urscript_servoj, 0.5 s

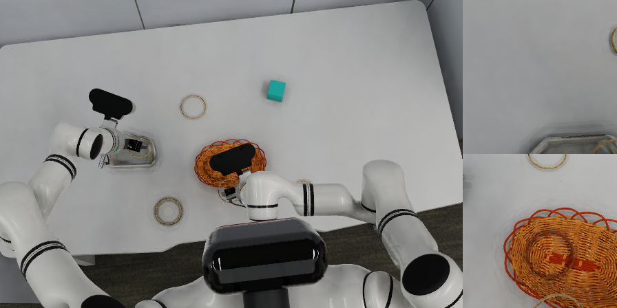R joints 49 121 -145 -83 24 79 70, 289 -6 77, 30 7 -95, 25 -97 1, 2. L joints -50 -85 147 55 -80 -40 2, 436 251 71, 27 -13 -95, -44 -90 0, 2. Camera 17 49 1366, 27 -3 -96, -12 -99 0
servoj([0.8635, 2.1032, -2.5307, -1.4415, 0.4217, 1.3875, 1.2189]) # right
rq_move(245) # right
servoj([-0.8696, -1.4758, 2.5592, 0.9524, -1.3981, -0.7052, 0.0263]) # left
rq_move(245) # left

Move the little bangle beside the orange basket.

servoj([0.9276, 2.1601, -2.6192, -1.3545, 0.4381, 1.3179, 1.2992]) # right
rq_move(255) # right
servoj([-0.8431, -1.5318, 2.5224, 0.8040, -1.4728, -0.6792, 0.1880]) # left
rq_move(255) # left
